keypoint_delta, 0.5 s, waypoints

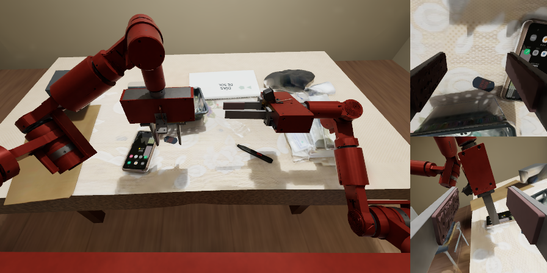R 59 329 365, -100 0 0, 0 34 94, 48. L -109 444 361, 0 100 -1, -100 0 -5, 59. Base. Head 0 50. Camera 549, 0 76 65, 100 0 0

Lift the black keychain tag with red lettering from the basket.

R501499499498504505500501497 L500501500505500500496500501 B524502500 E500500
